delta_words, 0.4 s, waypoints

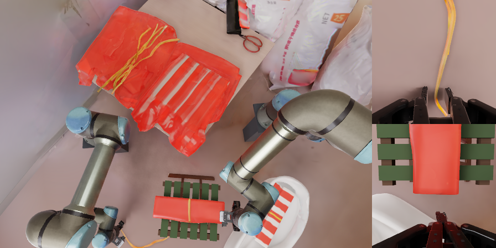R 219 1122 -120, 0 100 0, 7 0 100, 1. L -430 1497 -248, 0 100 0, -63 0 -78, 29. Camera 1514, -1 96 28, 100 1 0

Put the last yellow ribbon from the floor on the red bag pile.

R right 0 open 1 L down 6 near 1 tipaway 0 open 1
